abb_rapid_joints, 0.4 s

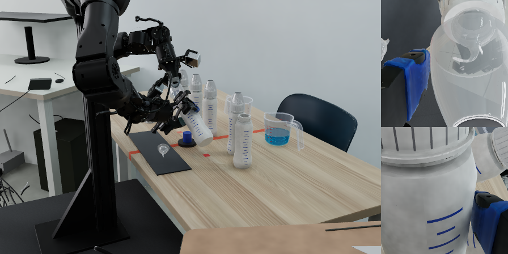R joints -24 42 -39 100 -28 -31 -8, 229 -119 135, 91 28 -30, 41 -50 76, 46. L joints -24 -24 40 98 -78 15 72, 222 -39 193, -9 -74 -66, -34 -60 72, 43. Camera -270 -1127 508, 42 84 -34, 90 -45 0
T_ROB_R: MoveAbsJ [-23.9,42.3,-38.9,100.2,-28.0,-30.6,-7.6], vmax, fine, tool0;
T_ROB_R: g_MoveTo 46.2;
T_ROB_L: MoveAbsJ [-24.1,-23.8,40.1,98.4,-78.4,15.4,72.2], vmax, fine, tool0;
T_ROB_L: g_MoveTo 42.5;

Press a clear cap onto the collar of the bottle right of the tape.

T_ROB_R: MoveAbsJ [-23.9,42.3,-38.7,99.9,-27.7,-31.1,-7.0], vmax, fine, tool0;
T_ROB_R: g_MoveTo 27.5;
T_ROB_L: MoveAbsJ [-24.4,-22.1,40.6,96.7,-77.5,15.3,71.9], vmax, fine, tool0;
T_ROB_L: g_MoveTo 25.4;
